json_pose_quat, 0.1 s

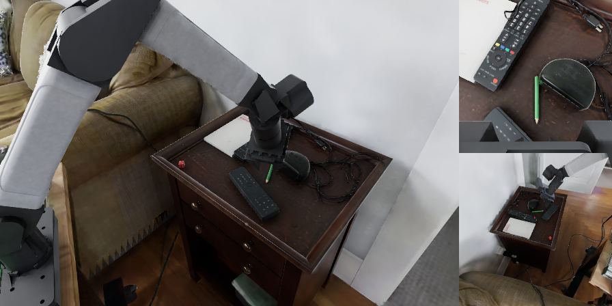R 479 40 69, 38 37 -85, 69 -72 -1, 33. Camera 187 -368 526, 33 70 -64, 89 -45 -2
{"arm": {"position": [0.479, 0.040, 0.069], "rotation": [0.106, -0.891, -0.359, -0.255], "gripper": 0.033}}

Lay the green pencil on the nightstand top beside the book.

{"arm": {"position": [0.485, 0.047, 0.053], "rotation": [0.107, -0.894, -0.358, -0.248], "gripper": 0.034}}
